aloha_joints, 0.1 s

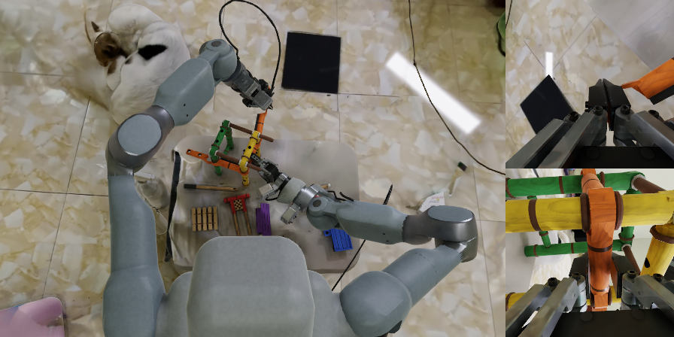R joints -8 39 -77 101 -28 -14 38, 484 6 123, 66 75 1, -1 -1 100, 20. L joints -30 -82 88 -42 -36 -27 57, 640 -74 128, 0 -51 -86, -64 66 -39, 2. Camera -4 -2 1285, 35 -1 -94, -1 -100 0
[-0.531, -1.426, 1.539, -0.735, -0.631, -0.468, 1.000, 0.02, -0.132, 0.687, -1.351, 1.763, -0.484, -0.243, 0.656, 0.20]

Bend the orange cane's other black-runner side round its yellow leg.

[-0.504, -1.380, 1.470, -0.731, -0.564, -0.481, 1.033, 0.02, -0.132, 0.687, -1.351, 1.763, -0.484, -0.243, 0.656, 0.08]
